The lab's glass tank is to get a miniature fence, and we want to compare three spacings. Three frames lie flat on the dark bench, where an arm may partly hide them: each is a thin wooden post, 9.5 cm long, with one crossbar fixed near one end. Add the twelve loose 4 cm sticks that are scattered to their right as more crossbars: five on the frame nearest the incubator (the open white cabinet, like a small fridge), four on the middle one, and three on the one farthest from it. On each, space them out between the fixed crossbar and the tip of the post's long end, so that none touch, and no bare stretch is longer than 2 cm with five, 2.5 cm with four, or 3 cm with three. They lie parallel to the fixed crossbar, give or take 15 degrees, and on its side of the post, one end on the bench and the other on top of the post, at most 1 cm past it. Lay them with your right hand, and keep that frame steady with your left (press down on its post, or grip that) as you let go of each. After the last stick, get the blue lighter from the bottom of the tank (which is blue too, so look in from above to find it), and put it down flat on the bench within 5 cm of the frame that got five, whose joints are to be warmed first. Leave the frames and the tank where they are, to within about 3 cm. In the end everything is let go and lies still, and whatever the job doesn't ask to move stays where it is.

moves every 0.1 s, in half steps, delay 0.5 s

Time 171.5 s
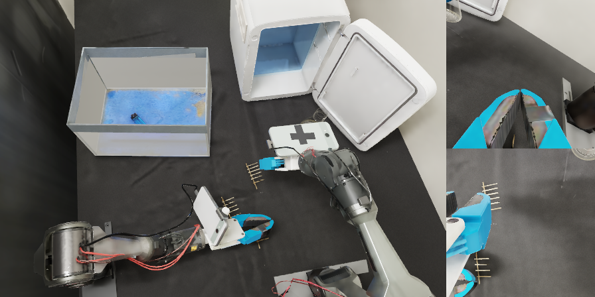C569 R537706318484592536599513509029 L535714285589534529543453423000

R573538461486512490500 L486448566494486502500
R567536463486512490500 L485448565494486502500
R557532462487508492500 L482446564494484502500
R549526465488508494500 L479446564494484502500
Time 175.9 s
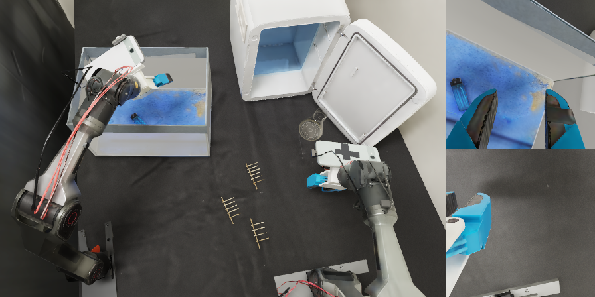C569 R570721307505597522599499484029 L450696377504586550587473540057

L458584471477488509500
L458582466477488509500
L463578462480490509500
L469570463481492508500
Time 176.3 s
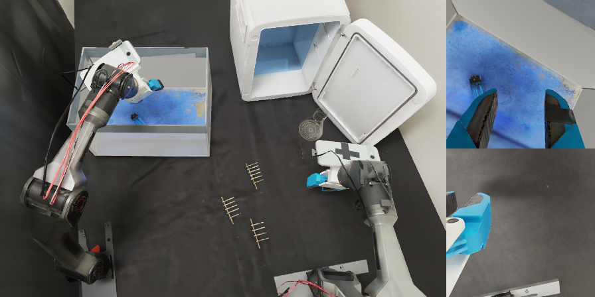C569 R570721307505597522599499484029 L441707376496592540585482550057

L478550472486494505500
R502500499 L484542477488496504500
R500500500 L485538479491496504500
R500502500 L487538478491498504500
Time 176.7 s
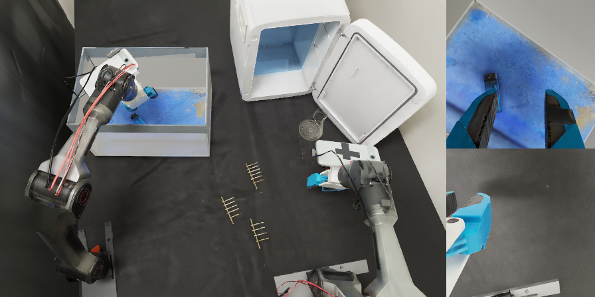C569 R571721307505597522599499483029 L436716373491594533582489556057

L488538479491498504500
L490534483491498504500
L488532484492498503500
L489534481492498503500
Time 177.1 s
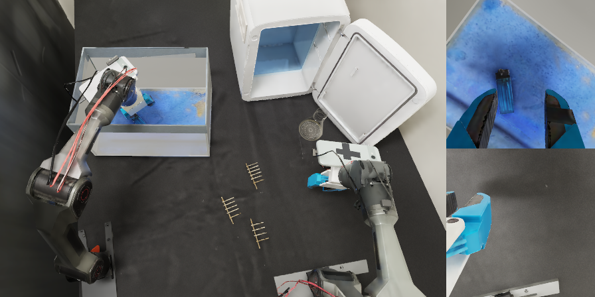C569 R571721307505597522599499483029 L433721370488595527580493559057

L489532481492498503500
L492526486492498503500
L495520489494500502500
L496518491494500502500
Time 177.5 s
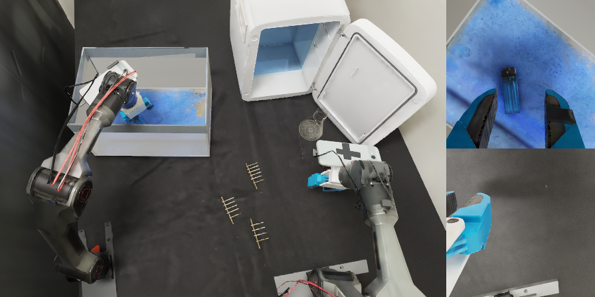C569 R571721307505597522599499483029 L432724368486596525580495560057

L496516491
L497514490
L497514490
L499512491
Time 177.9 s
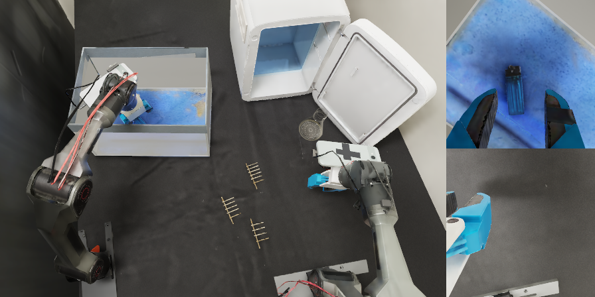C569 R571721307505597522599499483029 L431726368486596524579497561057

L499510491
L499508491
L498504494
L499502496
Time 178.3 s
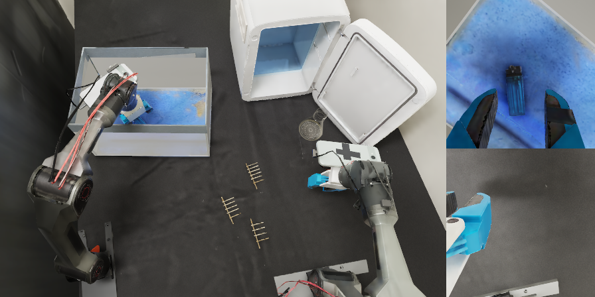C569 R571721307505597522599499483029 L431727367485596523579497561057

hold
hold
hold
hold
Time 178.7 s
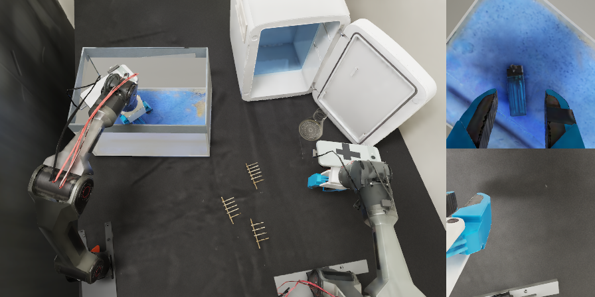C569 R571721307505597522599499483029 L431728367485596522579498562057

L500516500497500500500
L500528500494500502500
L500530500494500502500
L501528502
L502518506498500501500
L503514508
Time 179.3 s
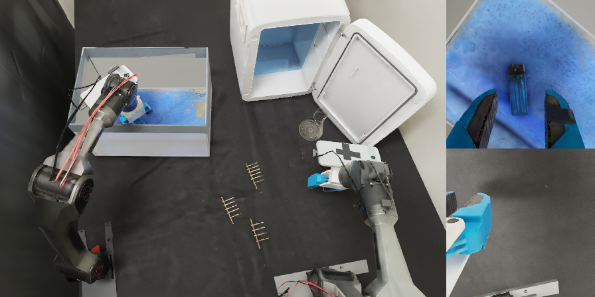C569 R571721307505597522599499483029 L430729366485597521579499562057

L503510508500502500500
L503508510
L504508512500500500500
L504508512
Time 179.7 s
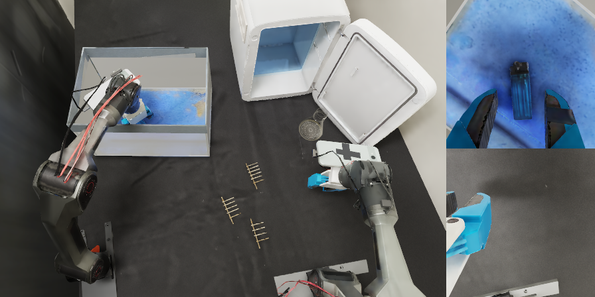C569 R571721307505597522599499483029 L430733365483597517579503562057

L504508512
L504508512502502499493
L504510512500502500493
L505510511502502499460
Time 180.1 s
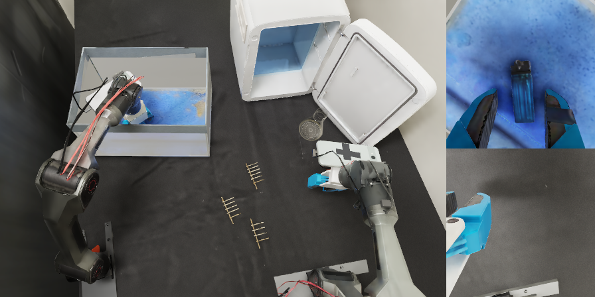C569 R571721307505597522599499483029 L430736365483597515579504562057

L506510513502502499460
L507510510502502499473
L507508507502500499486
L506510505500500497487
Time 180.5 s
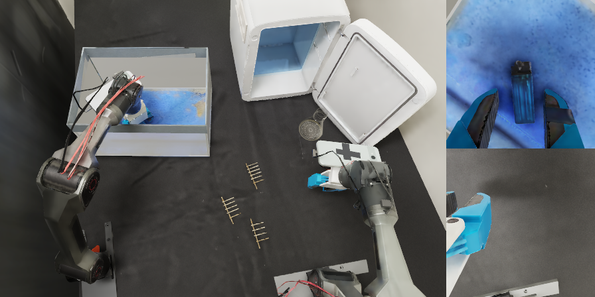C569 R571721307505597522599499483029 L429736365482597514579505562044

L505508507500500497487
L505508507
L506508505
L505506507
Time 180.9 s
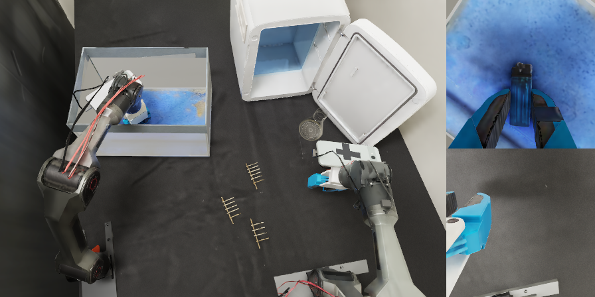C569 R571721307505597522599499483029 L430736365482597515579505562024

L503506505
L503506505
L503506505
L503506505
L503506505
L503506505
L504506502
L504506502
L504506502
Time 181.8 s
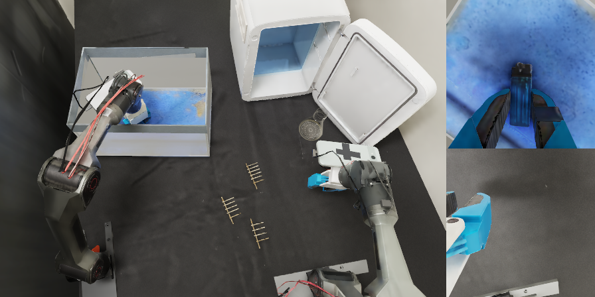C569 R571721307505597522599499483029 L430736366483597516579504561024

L504506502
L504506502
L504506502
L502484503506500498490
L502460503510500497490
L522444524515504494490
L538428544520506493490
L554402559526508491490
L568386565529510489490
L575380550528512488490
L576378534527512486490
L573374510526510484490
L572362491526510481490
